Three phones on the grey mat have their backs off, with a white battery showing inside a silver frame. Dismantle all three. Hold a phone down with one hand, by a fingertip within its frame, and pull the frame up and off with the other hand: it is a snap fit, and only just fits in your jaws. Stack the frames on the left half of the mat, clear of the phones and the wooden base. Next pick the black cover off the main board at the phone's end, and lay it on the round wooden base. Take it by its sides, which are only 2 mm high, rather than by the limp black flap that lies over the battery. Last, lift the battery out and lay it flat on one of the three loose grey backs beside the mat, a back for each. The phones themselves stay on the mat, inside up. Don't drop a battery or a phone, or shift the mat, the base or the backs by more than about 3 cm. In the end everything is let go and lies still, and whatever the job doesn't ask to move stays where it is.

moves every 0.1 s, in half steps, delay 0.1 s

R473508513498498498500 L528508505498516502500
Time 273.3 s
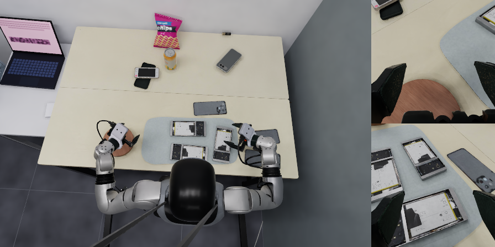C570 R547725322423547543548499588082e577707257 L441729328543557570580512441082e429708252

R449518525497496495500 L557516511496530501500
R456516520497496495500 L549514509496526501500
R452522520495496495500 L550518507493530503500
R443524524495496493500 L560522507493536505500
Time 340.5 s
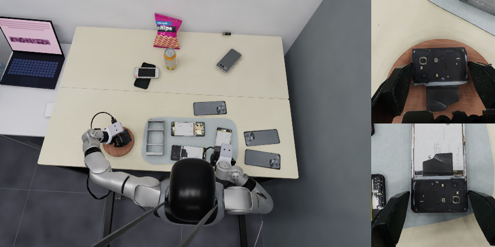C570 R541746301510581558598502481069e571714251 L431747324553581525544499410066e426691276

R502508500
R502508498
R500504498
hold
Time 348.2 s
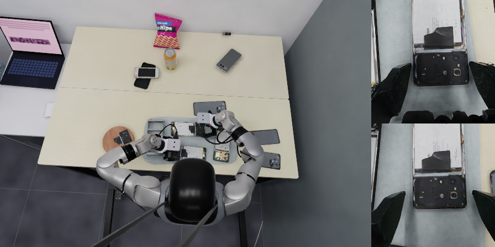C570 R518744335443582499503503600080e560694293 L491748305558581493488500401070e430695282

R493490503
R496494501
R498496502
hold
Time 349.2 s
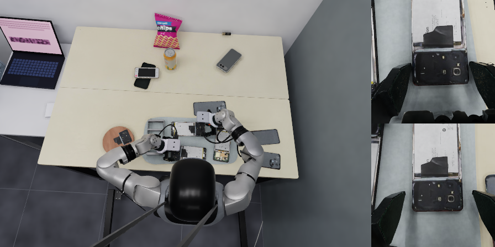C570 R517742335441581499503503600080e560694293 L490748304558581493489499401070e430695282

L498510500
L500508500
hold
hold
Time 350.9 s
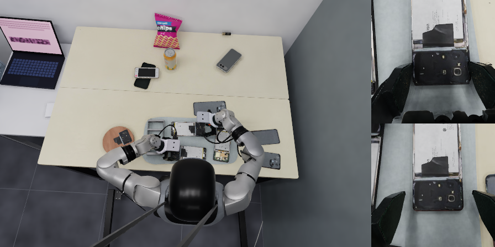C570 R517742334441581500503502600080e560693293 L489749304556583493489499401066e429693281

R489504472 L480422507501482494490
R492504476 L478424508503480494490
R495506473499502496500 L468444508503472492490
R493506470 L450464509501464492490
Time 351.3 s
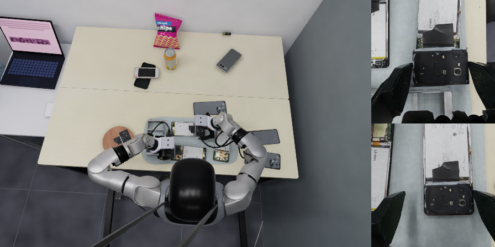C570 R515742330443582500504502600080e563693292 L482739304555583500502498400066e425684275

R492506466499502496500 L437476511503458492490
R492506466 L438478519508456491490
R492504466499502496500 L439482521508454491490
R492504466499502496500 L435484523508454491490
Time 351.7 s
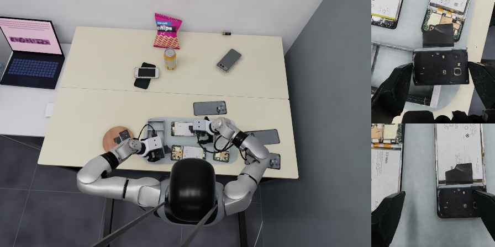C570 R514742325445583501505502600080e565693290 L469737305553583514528498404066e424672267

R492504466499502496500 L431488520505452493490
R492504468499504496500 L427492519505452493490
R492504468499504496500 L421492518505450495490
R492502468 L417494517505450497490
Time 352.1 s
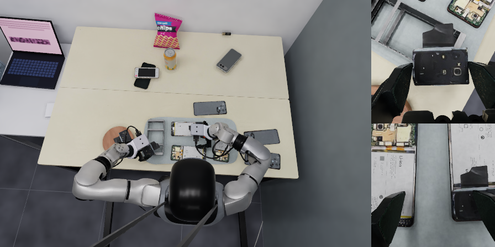C570 R512742320447585501506502600080e566693289 L456736306549582529553498415066e426664263

R494504468499502496500 L414498517504448499490
R494502468499502496500 L412502514504448499490
R492504468499504494500 L410506514504448499490
R490504466 L406510513504448501490
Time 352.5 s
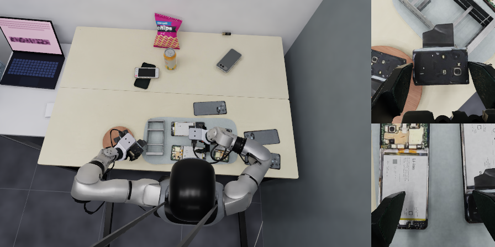C570 R511742315449586502508502600080e566694289 L443737308539582542575498433066e427662262

R492504466 L404514513502448500490
R492504468499502496500 L410518512502450500490
R494502477 L431512510504464503490
R496502479 L440510507504470503490
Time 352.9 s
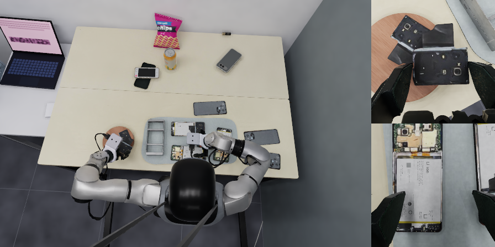C570 R509742311451587503509502600080e565695289 L431740310529582549588498453066e426664263

R497504481 L446510506502474502490
R497504481 L450512507502474502490
R495504483500500498500 L454510506502478502490
R496504487e495518495 L461508503502482502490
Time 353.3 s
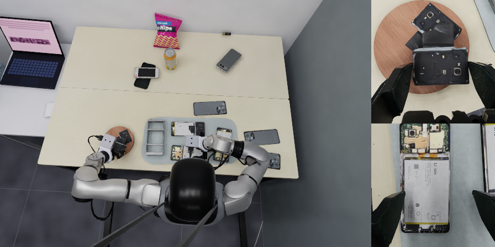C570 R509742308451587503509502600080e565696289 L424742311522582553593498465066e425666263

R497504485 L469508502501486504490
R498504487 L477512502501492504490
R500502490502502498500 L481514503501494504490
R498502487 L481514503501494504490
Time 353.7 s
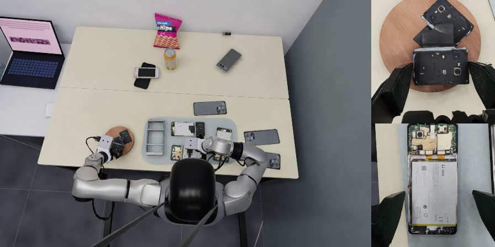C570 R508742306452588503510503599080e564698288 L421745311519582554595497470066e424669263

R497504485498502498500 L484514501503496505490
R496504487 L484508501
R499504492 L484502501
R501504494 L485498503
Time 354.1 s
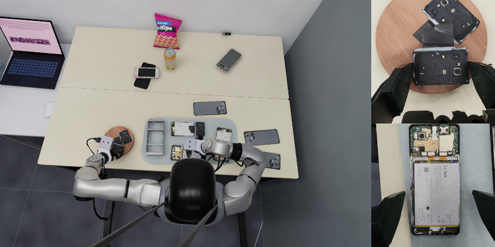C570 R507742305453588503511502599080e563699288 L421747311519582554596498471066e424671264

R501504494 L487498502
R501504494 L487498502
R499504494 L487498502
R501502496 L489498502
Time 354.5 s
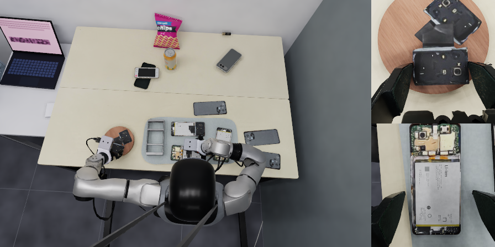C570 R507742304453588503511503599080e563699288 L420747311518582555596499471066e424671264

L494498501
hold
hold
hold
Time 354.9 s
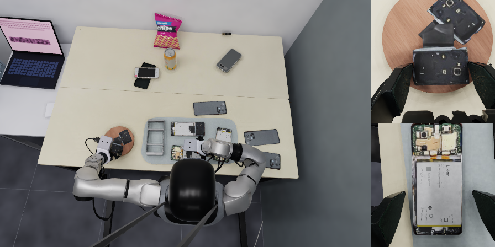C570 R507742304453588503511503599080e563700288 L420747311517582555596499471066e424671264

R500508500502500498495 L498500500500498500517
R502514502502500500495 L498500500500500500517
R500518500 L498494500500500500512
R502518502 L500486500
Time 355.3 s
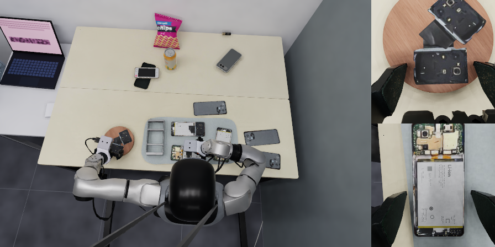C570 R507744304452588503511502599076e563700287 L419747311516582555596500472081e424670264

R504516503 L502486500
R502516502 L506486499
R504516503 L506484501
R504516503500502498500 L506484503
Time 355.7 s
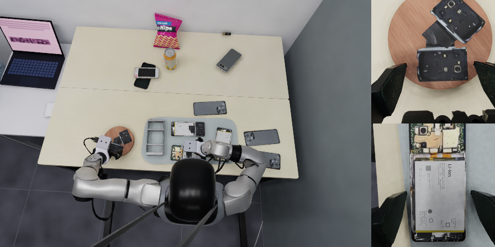C570 R507746304452588503511502599076e564701287 L418744311516582555596501472081e424669263

R502510500 L506490503
R502506502 L507494505
R502504502 L505496505
R502504502 L505496505
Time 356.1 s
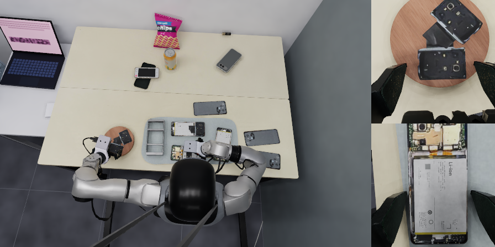C570 R507747304452588503512502599076e564701286 L419743310516582554596500472081e424667263

L505496505
L505496505
L503496505
L501496504
L502498502
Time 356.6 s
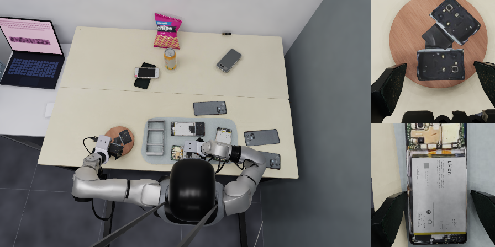C570 R508747304453588504512502599076e564702286 L419743311516582555596500472081e425667263

hold
hold
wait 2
R500500500500500500474
R500500500500500500474
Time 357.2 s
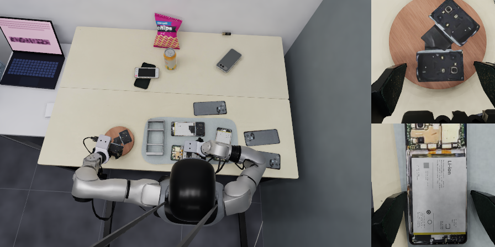C570 R508747304453588504512502599065e564702286 L419743311517582555596499472081e425667263

R498500500500500500486
R500500500500500500488
R500500500500500500488
R502500500500500500488
